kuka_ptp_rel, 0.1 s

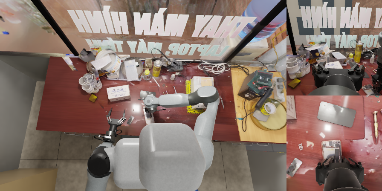R joints 13 65 -86 101 153 -9 62, 325 -30 23, -1 0 -100, 13 -99 0, 24. L joints 125 -75 -36 -137 -10 -3 1, 300 205 243, 96 -15 -25, -15 -99 2, 89. Camera 64 28 1342, 29 0 -96, 0 -100 0

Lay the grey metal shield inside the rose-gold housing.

R: PTP_REL {A1 -0.33, A2 -2.06, A3 1.28, A4 1.59, A5 -0.82, A6 -0.74, A7 0.97}
R: GRIP(64.1)
